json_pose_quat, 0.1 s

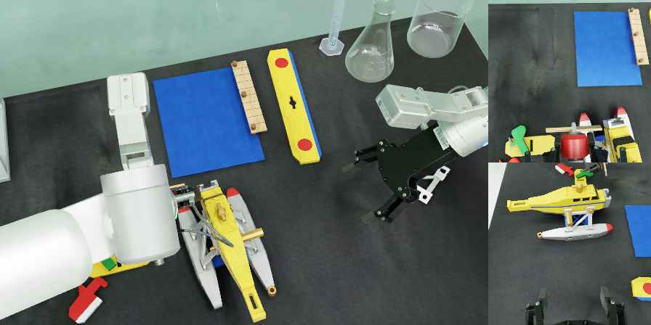R 444 -182 113, -1 72 -69, 100 2 1, 69. L 489 84 116, 51 -5 -86, 0 -100 6, 34. Camera 98 64 821, 51 -12 -85, -23 -97 0
{"right": {"position": [0.444, -0.182, 0.113], "rotation": [0.277, -0.644, -0.657, -0.276], "gripper": 0.069}, "left": {"position": [0.489, 0.084, 0.116], "rotation": [0.029, 0.964, 0.010, 0.264], "gripper": 0.034}}

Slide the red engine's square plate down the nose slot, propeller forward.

{"right": {"gripper": 0.071}, "left": {"position": [0.504, 0.063, 0.125], "rotation": [0.029, 0.964, 0.027, 0.265], "gripper": 0.001}}
